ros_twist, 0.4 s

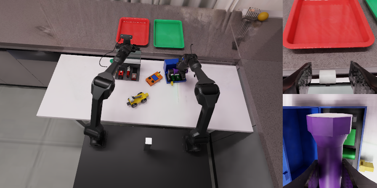R 485 -220 105, 30 6 -95, -94 -18 -30, 30. L 602 145 203, 82 -4 -57, -5 -100 0, 51. Camera -179 37 995, 46 0 -89, 5 -100 2

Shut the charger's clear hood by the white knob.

right_twist: {linear: {x: -0.001, y: 0.000, z: 0.003}, angular: {x: 0.00, y: -0.01, z: 0.01}}
right_gripper: {position: 0.000}
left_twist: {linear: {x: 0.000, y: 0.000, z: -0.001}, angular: {x: 0.00, y: 0.00, z: 0.00}}
left_gripper: {position: 0.052}
